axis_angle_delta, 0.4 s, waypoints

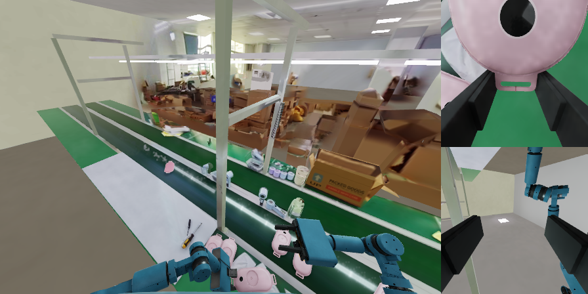R 369 -228 388, 12 99 -4, -99 12 -5, 65. L 337 -63 88, -2 -48 -88, -100 1 1, 39. Base. Camera 53 -4 949, 87 0 -50, 0 -100 1

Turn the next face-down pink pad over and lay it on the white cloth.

right position: 0.0 0.0 0.0; rotation: 1.00 0.03 0.05 0.1
left position: -0.8 0.5 -1.6; rotation: 0.99 -0.02 0.13 10.0; gripper: 0.0
base: 0.0 0.0 0.0
